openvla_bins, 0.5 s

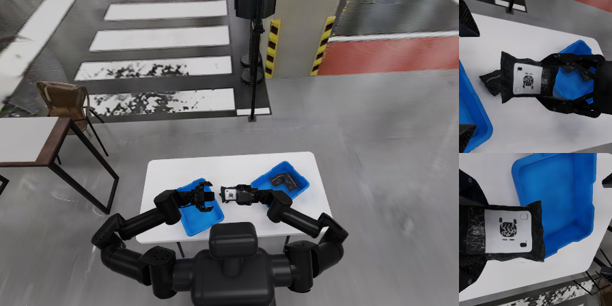R 45 233 1367, -54 11 84, -2 -99 12, 62. L -88 231 1303, 52 12 85, 5 98 -17, 103. Camera 1481, -2 -57 -82

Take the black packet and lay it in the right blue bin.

181 115 139 112 136 159 51 109 128 123 128 128 128 255
